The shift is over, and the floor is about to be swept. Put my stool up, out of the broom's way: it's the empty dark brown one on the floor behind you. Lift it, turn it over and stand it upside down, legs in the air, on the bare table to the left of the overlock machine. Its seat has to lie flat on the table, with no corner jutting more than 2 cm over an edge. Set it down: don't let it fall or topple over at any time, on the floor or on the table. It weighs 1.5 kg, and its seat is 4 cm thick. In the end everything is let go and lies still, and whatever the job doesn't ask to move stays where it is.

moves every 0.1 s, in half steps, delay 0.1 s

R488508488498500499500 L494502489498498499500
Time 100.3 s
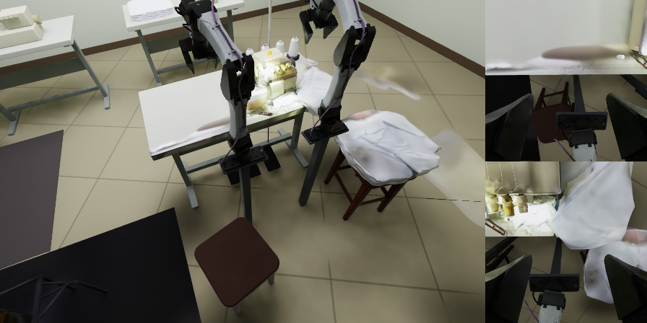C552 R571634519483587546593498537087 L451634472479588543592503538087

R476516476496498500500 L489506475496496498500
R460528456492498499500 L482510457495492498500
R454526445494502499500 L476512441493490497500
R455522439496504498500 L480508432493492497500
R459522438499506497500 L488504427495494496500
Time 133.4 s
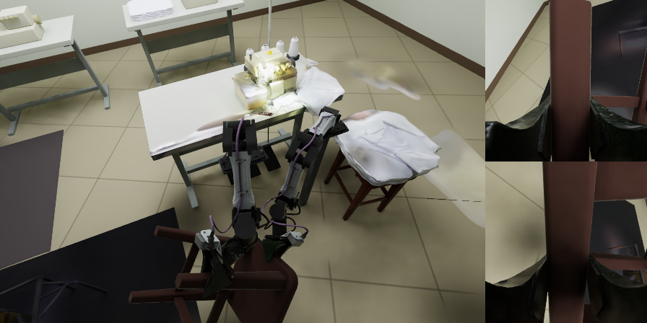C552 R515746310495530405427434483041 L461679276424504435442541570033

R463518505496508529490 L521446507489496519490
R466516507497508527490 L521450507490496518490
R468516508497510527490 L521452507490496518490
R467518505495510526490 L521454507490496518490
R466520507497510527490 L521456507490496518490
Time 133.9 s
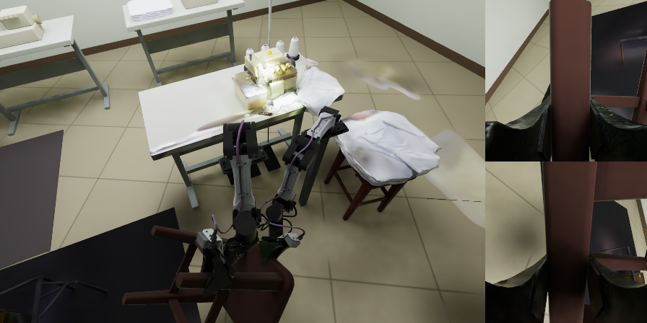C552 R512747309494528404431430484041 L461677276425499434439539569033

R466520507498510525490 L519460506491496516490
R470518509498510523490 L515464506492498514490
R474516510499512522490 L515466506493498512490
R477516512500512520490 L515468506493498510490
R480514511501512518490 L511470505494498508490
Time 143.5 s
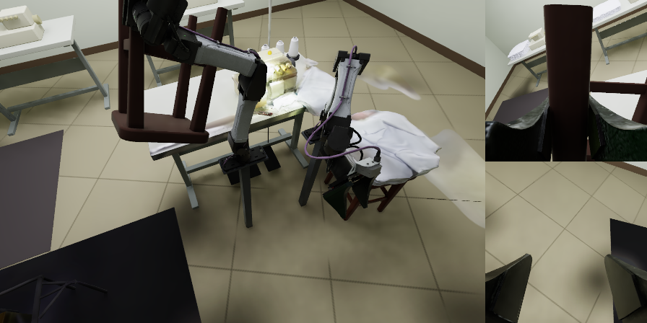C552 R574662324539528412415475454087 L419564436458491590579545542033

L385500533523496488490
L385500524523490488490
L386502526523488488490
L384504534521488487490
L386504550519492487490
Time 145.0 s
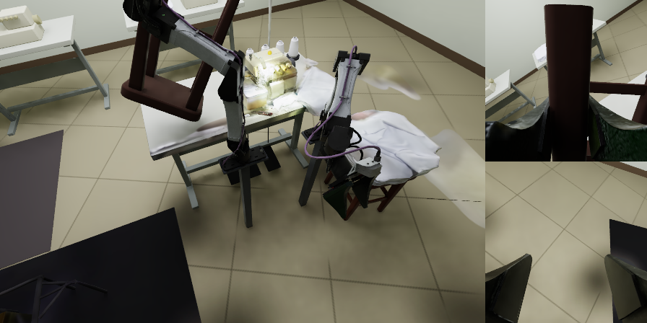C552 R574662324539527412415475454087 L423562475505488599591543500033

L403528582508486486490
L411530594506488487490
L411528583507486488490
L416530587506486487490
L418532586506484487490
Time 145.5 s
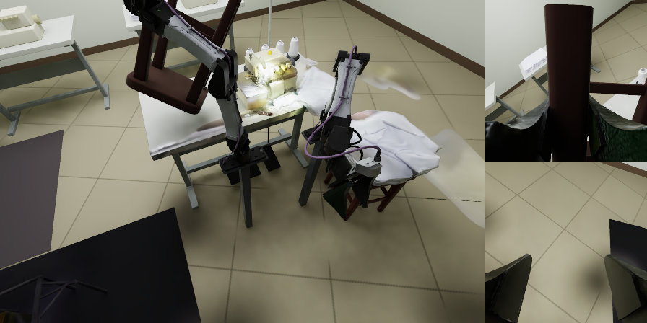C552 R574662324539527412415475454087 L424563489516487598591541490033

L425532587505486489490
L423530575504482491490
L422530568504480491490
L422528562504480491490
L426528559504480491490
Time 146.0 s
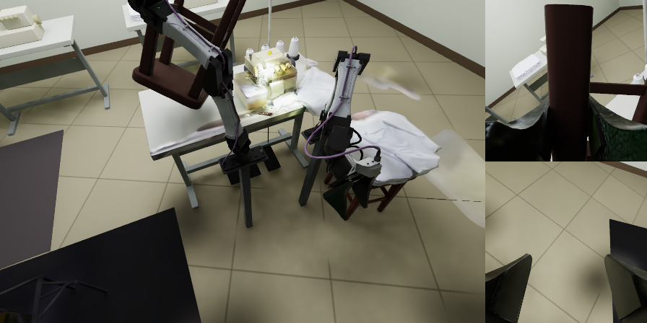C552 R574662324539527412415475454087 L426565499523487597590540484033

L429528558503480493490
L429526556503480493490
L428524549503480493490
L429524547503480493490
L429526547501478492490
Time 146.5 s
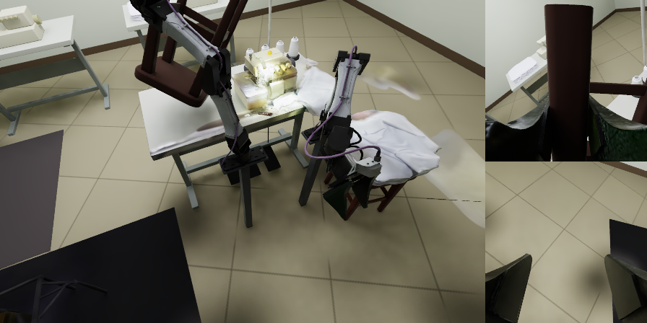C552 R574662324539527412415475454087 L426566504525487596590540482033

L430526550501480492490
L431526548503478493490
L429526541503478493490
L427526538501478492490
L426528535501478492490
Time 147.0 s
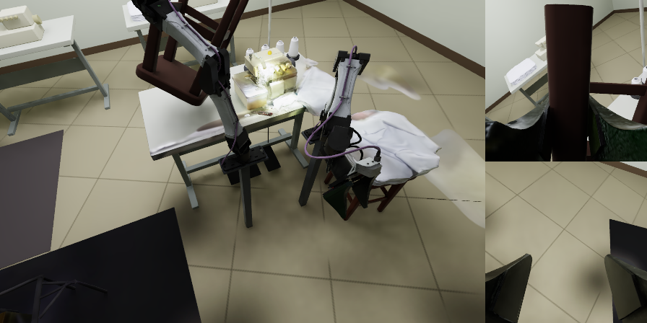C552 R574662324539527412415475454087 L427566506527487595590540481033

L426528535501478492490
L426528533501478492490
L430524530503478493490
L444516523502480495490
L465502511503484497490
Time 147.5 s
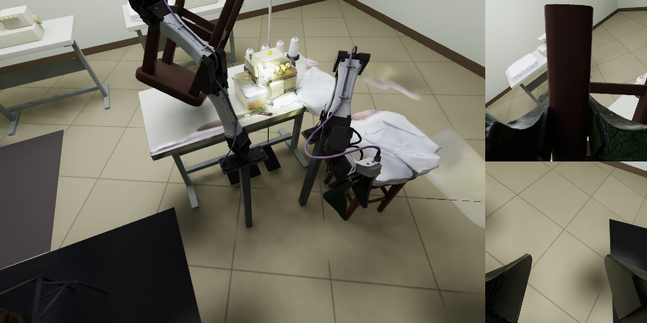C552 R574662324539527412415475454087 L421570510522487597592537484033

L488490501504490500490
L507482494
L517482492
L524482491502506501490
L524484491502506501490
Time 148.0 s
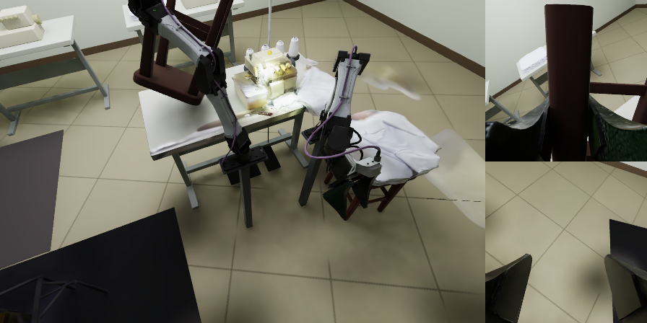C552 R574662324539527412415475454087 L415572512513486598593536493033

L523484493502506501490
L521484492501506503490
L521484492501506503490
L517486490502504505490
L510492493
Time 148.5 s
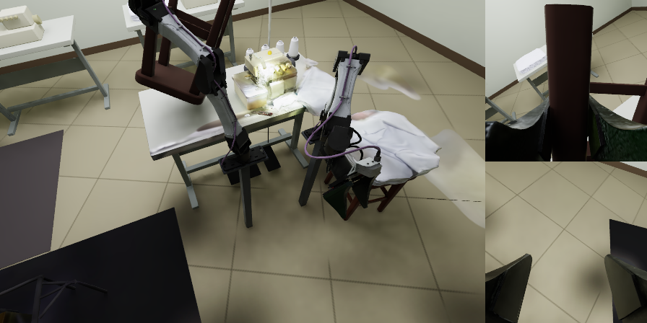C552 R574662324539527412415475454087 L417571511515486598593535491033

L504496495
L503496497
L502496496
L502496496
L502496496
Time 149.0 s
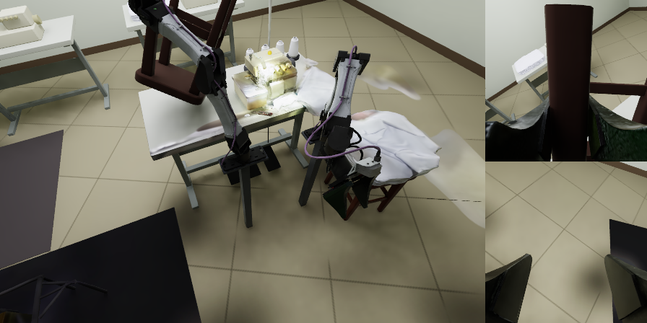C552 R574662324539527412415475454087 L417571511516486598593535490033

hold
hold
L492506503
L489508504
L491506505
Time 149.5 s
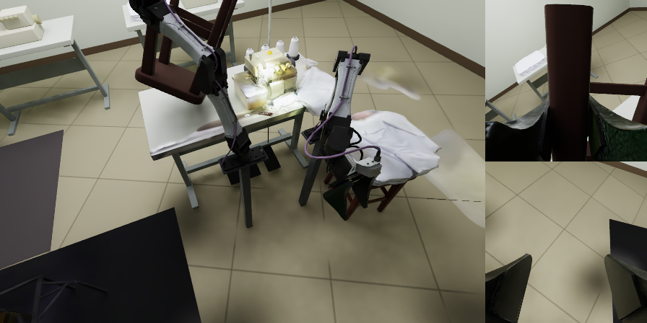C552 R574662324539527412415475454087 L419570510516486598593536490033

L492504503
L494500504
L495500502
L495500502
L495500502
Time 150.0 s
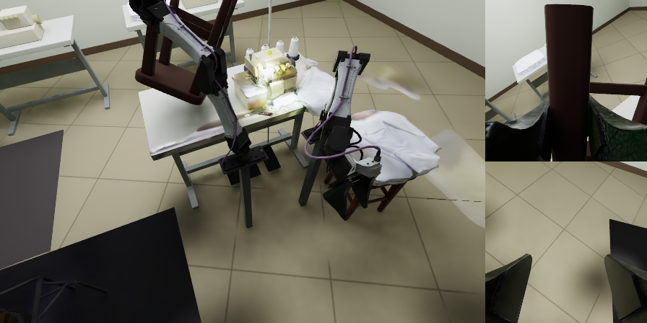C552 R574662324539527412415475454087 L418570510516486598593536490033

L495500502
L495500502
L495500502
L493506506
L490510507
L485526515503498499490
L483532519504496500490
L479542523506494501490
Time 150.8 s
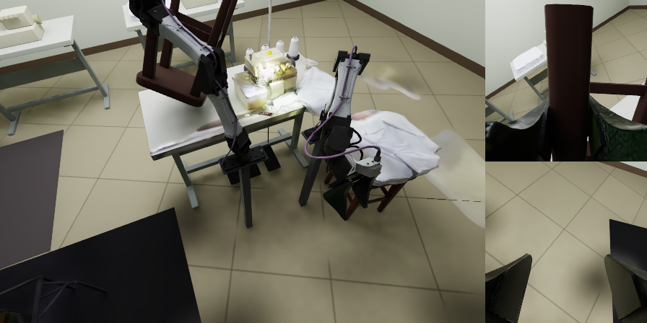C552 R574662324539527412415475454087 L416576512515487598594533490033

L484538521510492502490
L487530505514490504490
L487544499514494504490
L479548504509496500490
L459558489507492494490
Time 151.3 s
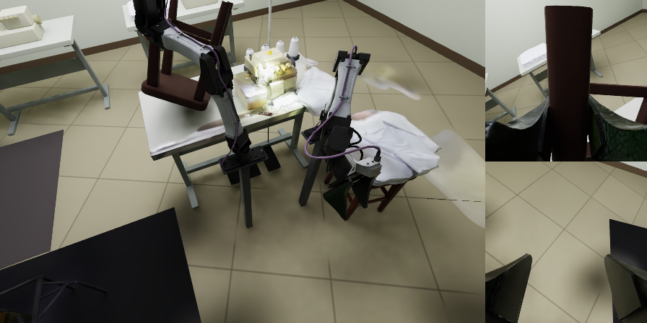C552 R574662324539527412415475454087 L412584513507482598595531498034

L446568470503488488490
L446568463501488487490
L446574454500488485490
L446576450498488484490
L453572458498490486490
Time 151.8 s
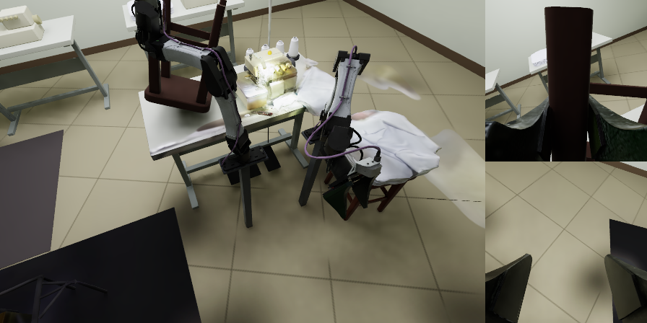C552 R574662324539527412415475454087 L406588505497475597596525510034

L455578454498490486490
L455582448498490484490
L460580452496492485490
L458584451495490482490
L458588447495490482490
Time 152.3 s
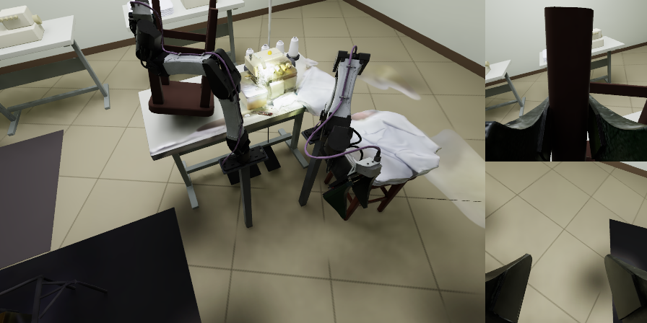C552 R574662324539527412415475454087 L400595493485470594597516521034

L464586452495492482490
L464592447495490481490
L466596443496490479490
L469592451494492480490
L469592456494494480490
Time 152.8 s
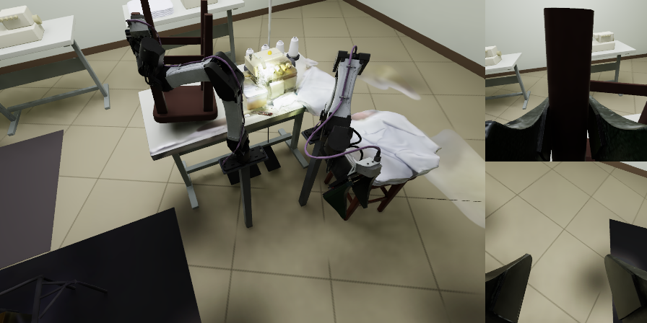C552 R574662324539527412415475454087 L396602481473467590595507531034

L473590462494496480490
L475590463494496480490
L477582472491498481490
L478580480491498481490
L482578481491498481490
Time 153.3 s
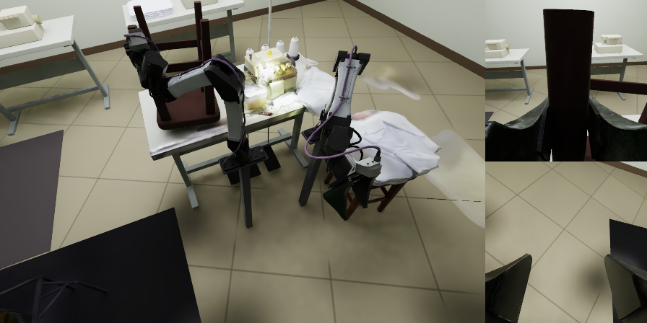C552 R574662324539527412415475454087 L394608473466465587593501537034

L480578480491498481490
L477580483489500480490
L476580485490500478490
L476576490489500480490
L477578488489500480490
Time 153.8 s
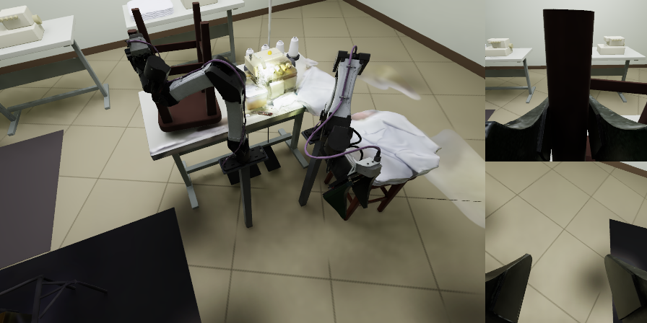C552 R574662324539527412415475454087 L394610470463464586592499539034

L477578488490500478490
L479578489490500478490
L477574492489502480490
L477572497487502479490
L479570497487502481490
